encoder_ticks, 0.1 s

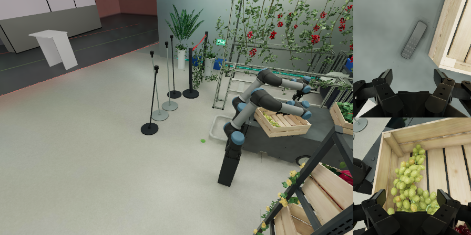R joints -149 -63 82 -95 -56 -88, 384 296 200, -46 37 -80, 84 47 -26, 85. L joints -155 -58 71 -104 -90 73, 581 674 194, 0 -1 -100, -74 -67 0, 70. Camera -110 -1486 1349, -28 72 -63, 93 37 0
353,1335,2986,963,1409,1045,85,288,1392,2861,869,1023,2878,70

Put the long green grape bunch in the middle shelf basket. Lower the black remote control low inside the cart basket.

365,1350,2990,960,1408,993,85,288,1393,2862,869,1023,2878,70
